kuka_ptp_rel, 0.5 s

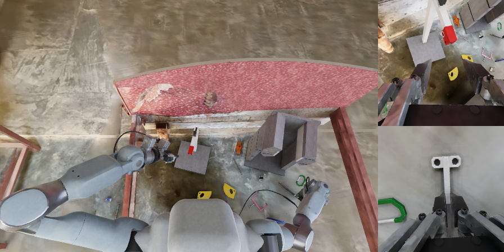R joints -62 50 54 42 128 -5 65, 211 -688 13, 0 -1 -100, -72 69 -1, 8. L joints 84 40 -44 -132 -135 23 -3, 368 99 496, 28 -50 -82, -55 -79 29, 49. Camera 53 30 1549, 40 -1 -91, -1 -100 0

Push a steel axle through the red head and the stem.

R: PTP_REL {A1 -4.57, A2 -0.07, A3 2.55, A4 8.35, A5 1.52, A6 1.97, A7 3.81}
R: GRIP(0.0)
L: GRIP(48.9)
